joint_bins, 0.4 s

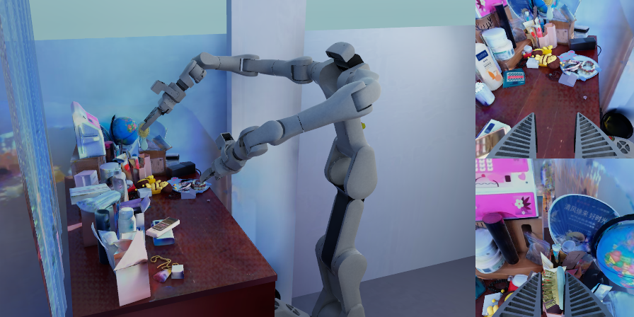R joints 14 -66 -75 -89 116 -47 -42, 743 -385 257, 70 -8 -71, -10 -99 1, 30. L joints -36 62 127 -87 -66 1 -48, 591 128 183, 21 -74 -64, -97 -23 -5, 54. Camera 1048 1688 853, -32 -88 -34, -94 34 0

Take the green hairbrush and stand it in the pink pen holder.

128 129 128 132 125 128 132 43 128 129 128 127 128 128 128 116
